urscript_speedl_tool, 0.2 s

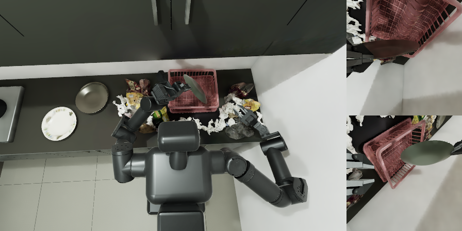R 400 1028 374, -51 34 79, 64 -46 61, 22. L 86 915 465, 72 55 43, 49 -83 26, 2. Camera 1238, 0 95 30, 100 0 0

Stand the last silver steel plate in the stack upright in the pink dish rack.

speedl(in_tool([0.000, 0.000, 0.000, 0.00, 0.00, 0.00]), a=5) # right
rq_move(203) # right
speedl(in_tool([-0.009, 0.109, 0.094, 0.63, -0.26, 0.75]), a=5) # left
rq_move(255) # left
